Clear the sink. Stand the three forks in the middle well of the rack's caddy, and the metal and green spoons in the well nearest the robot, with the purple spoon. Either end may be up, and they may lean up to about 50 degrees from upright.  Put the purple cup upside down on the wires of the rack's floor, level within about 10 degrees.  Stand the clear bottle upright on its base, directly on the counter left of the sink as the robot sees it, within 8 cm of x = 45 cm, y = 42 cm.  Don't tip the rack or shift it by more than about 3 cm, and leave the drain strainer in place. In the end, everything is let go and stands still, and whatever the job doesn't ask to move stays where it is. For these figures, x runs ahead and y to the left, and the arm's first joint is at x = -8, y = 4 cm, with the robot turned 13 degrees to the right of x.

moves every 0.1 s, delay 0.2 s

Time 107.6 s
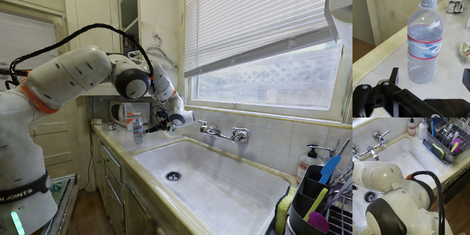C511 R448569489412536532535500594084e455485377

hold
hold
hold
hold
hold
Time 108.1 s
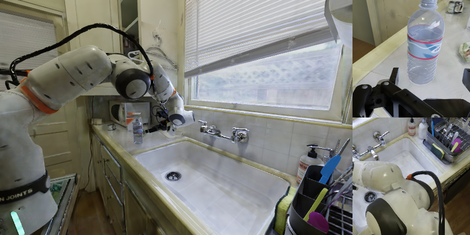C511 R448569489412536532535500594084e455485377

done
